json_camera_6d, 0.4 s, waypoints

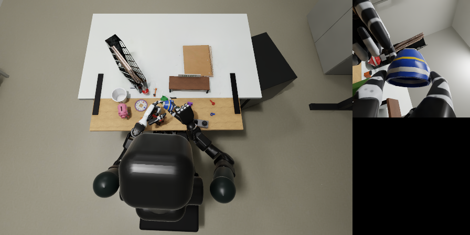R -32 -70 1026, -74 -67 12, 31 -48 -82, 60, tips 11 28 210, 16 102 204, -3 55 138, -25 64 135, -47 75 136. L -66 -58 1047, 89 -32 -33, -15 -88 45, 73, tips 4 29 178, 14 148 185, 25 88 133, 47 96 126, 69 107 120. Camera 1120, 1 -32 -95
{"right": {"position": [-0.032, -0.070, 1.026], "rotation": [-0.602, 0.567, -0.562, 0.307, -0.485, -0.819], "gripper": 0.060, "thumb": [0.011, 0.028, 0.210], "index": [0.016, 0.102, 0.204], "middle": [-0.003, 0.055, 0.138], "ring": [-0.025, 0.064, 0.135], "little": [-0.047, 0.075, 0.136]}, "left": {"position": [-0.066, -0.058, 1.047], "rotation": [0.431, 0.357, 0.829, -0.146, -0.879, 0.454], "gripper": 0.073, "thumb": [0.004, 0.029, 0.178], "index": [0.014, 0.148, 0.185], "middle": [0.025, 0.088, 0.133], "ring": [0.047, 0.096, 0.126], "little": [0.069, 0.107, 0.120]}}

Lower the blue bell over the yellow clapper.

{"right": {"position": [-0.032, -0.070, 1.026], "rotation": [-0.602, 0.567, -0.562, 0.307, -0.485, -0.819], "gripper": 0.015, "thumb": [0.011, 0.028, 0.210], "index": [0.016, 0.102, 0.204], "middle": [-0.003, 0.055, 0.138], "ring": [-0.025, 0.064, 0.135], "little": [-0.047, 0.075, 0.135]}, "left": {"position": [-0.049, -0.066, 1.042], "rotation": [0.383, 0.381, 0.842, -0.107, -0.887, 0.450], "gripper": 0.079, "thumb": [0.004, 0.030, 0.178], "index": [0.014, 0.148, 0.185], "middle": [0.025, 0.088, 0.133], "ring": [0.047, 0.096, 0.126], "little": [0.069, 0.107, 0.120]}}
